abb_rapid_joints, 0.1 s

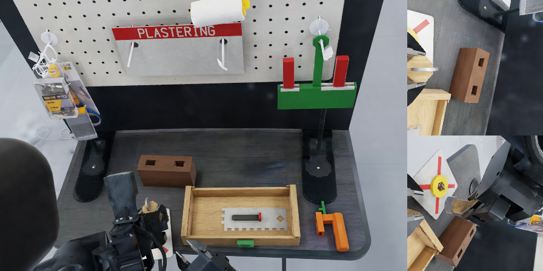R joints -17 -43 79 -90 -24 -17 -19, 357 -46 85, 69 66 -31, 72 -66 21, 24. L joints -20 26 -67 -102 69 4 74, 421 32 127, 74 7 -66, 18 -98 9, 32. Camera 9 -202 883, 63 14 -76, 8 -99 -12
T_ROB_R: MoveAbsJ [-17.1,-42.7,79.3,-89.5,-23.5,-17.0,-19.2], vmax, fine, tool0;
T_ROB_R: g_MoveTo 24.1;
T_ROB_L: MoveAbsJ [-19.7,25.6,-67.0,-102.5,68.6,4.4,74.1], vmax, fine, tool0;
T_ROB_L: g_MoveTo 31.8;

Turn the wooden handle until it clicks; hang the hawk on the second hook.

T_ROB_R: MoveAbsJ [-21.2,-41.7,80.4,-88.0,-27.1,-13.0,-8.9], vmax, fine, tool0;
T_ROB_R: g_MoveTo 16.6;
T_ROB_L: MoveAbsJ [-18.4,26.6,-68.8,-99.0,63.2,1.9,74.1], vmax, fine, tool0;
T_ROB_L: g_MoveTo 18.1;
